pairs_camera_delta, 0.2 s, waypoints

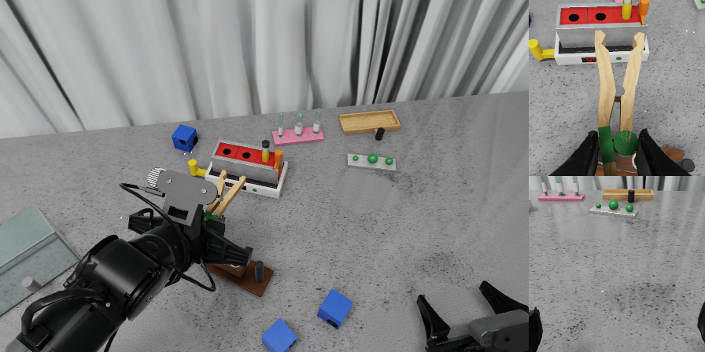R 307 193 609, -19 -61 77, 98 -18 10, 100. L -82 69 568, 24 -18 95, 95 25 -19, 25. Camera 657, 0 -60 -80

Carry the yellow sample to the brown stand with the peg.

R: position x=+0 y=+0 z=+0 rotation rx=+0.0 ry=+0.1 rz=+0.0 | L: position x=+18 y=-31 z=+19 rotation rx=-0.5 ry=-0.3 rz=+0.3 grip=-10
